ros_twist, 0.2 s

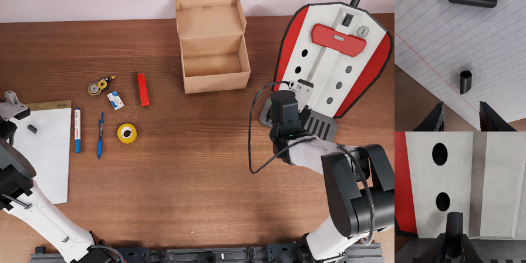R 419 -255 70, 75 -38 -54, -44 -90 2, 13. L 315 541 71, -19 12 -97, -49 -87 -1, 29. Camera 18 25 913, 35 -1 -94, -3 -100 0

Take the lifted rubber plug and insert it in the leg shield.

right_twist: {linear: {x: 0.003, y: 0.000, z: 0.003}, angular: {x: 0.00, y: 0.00, z: 0.00}}
right_gripper: {position: 0.000}
left_twist: {linear: {x: 0.005, y: 0.001, z: 0.006}, angular: {x: 0.03, y: -0.01, z: 0.00}}
left_gripper: {position: 0.028}
